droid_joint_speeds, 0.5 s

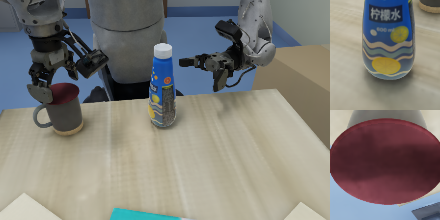R joints 9 -47 -34 -127 -9 28 62, 237 -148 114, 0 0 -100, 87 -50 0, 103. L joints 123 -55 -84 -91 103 -34 60, 183 186 119, 50 -86 0, -86 -50 0, 120. Camera 797 45 478, -79 8 -61, 9 100 2

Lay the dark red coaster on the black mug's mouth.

[0.28, 0.02, 0.26, -0.15, 0.28, 0.00, 0.28, 0.14, 0.00, 0.00, 0.00, 0.00, 0.00, 0.00, 0.00, 0.00]
